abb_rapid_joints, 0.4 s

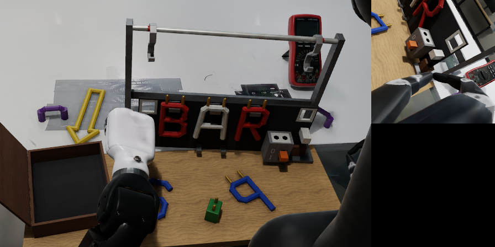R joints 4 -24 5 -24 -33 10 -13, 394 -240 117, 76 55 -35, 61 -40 68, 0, tips -6 97 165, -5 127 173, -16 96 119, -34 97 119, -51 98 109. L joints -22 18 -25 -30 104 13 -43, 457 154 108, 64 11 -76, 76 -23 61, 32, tips -14 92 170, -15 148 177, 1 103 122, 22 107 121, 38 110 118. Camera -115 202 719, 70 -17 -70, -14 -98 10
T_ROB_R: MoveAbsJ [3.7,-24.1,5.2,-24.2,-32.9,10.5,-13.5], vmax, fine, tool0;
T_ROB_R: g_MoveTo 0.0;
T_ROB_R: Set_thumb [-5.5,97.2,165.1];
T_ROB_R: Set_index [-5.5,126.5,173.0];
T_ROB_R: Set_middle [-16.3,96.5,119.1];
T_ROB_R: Set_ring [-33.9,97.2,118.7];
T_ROB_R: Set_little [-50.7,97.6,108.6];
T_ROB_L: MoveAbsJ [-21.8,18.1,-24.8,-29.5,103.5,12.5,-43.1], vmax, fine, tool0;
T_ROB_L: g_MoveTo 31.8;
T_ROB_L: Set_thumb [-13.9,91.7,170.2];
T_ROB_L: Set_index [-14.9,147.8,177.0];
T_ROB_L: Set_middle [1.1,103.3,121.7];
T_ROB_L: Set_ring [21.8,106.7,120.8];
T_ROB_L: Set_little [37.6,109.6,117.6];

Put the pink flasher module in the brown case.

T_ROB_R: Set_index [-5.5,126.4,173.0];
T_ROB_L: MoveAbsJ [-23.4,12.5,-2.2,-25.5,93.5,14.5,-55.3], vmax, fine, tool0;
T_ROB_L: g_MoveTo 0.0;
T_ROB_L: Set_index [-14.9,147.7,177.0];
